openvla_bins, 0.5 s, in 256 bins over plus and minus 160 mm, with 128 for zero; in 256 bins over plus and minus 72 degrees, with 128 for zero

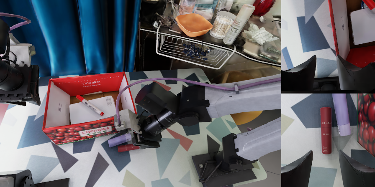R -1 162 520, -63 57 53, -19 -77 61, 46. L -325 22 449, -14 23 96, 99 -3 15, 36. Camera 569, 10 -62 -78

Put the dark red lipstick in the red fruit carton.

121 142 144 128 128 128 137 128 128 128 128 128 128 104
